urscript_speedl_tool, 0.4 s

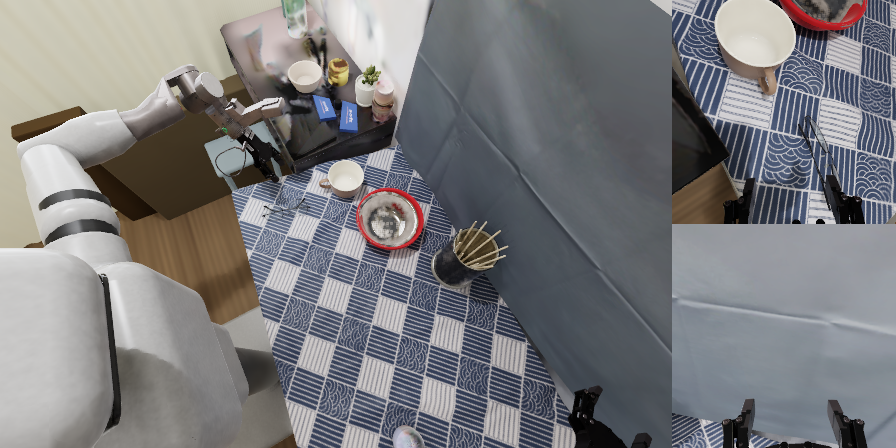R 423 550 -76, 78 31 55, 59 -7 -80, 69. L -163 749 491, 56 77 -32, -10 -31 -94, 66. Camera 849, 0 92 40, 100 0 0

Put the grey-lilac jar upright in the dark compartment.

speedl(in_tool([0.000, 0.000, 0.000, 0.00, 0.00, 0.00]), a=5) # right
rq_move(0) # right
speedl(in_tool([0.046, 0.106, 0.045, -0.26, -0.12, 0.11]), a=5) # left
rq_move(16) # left
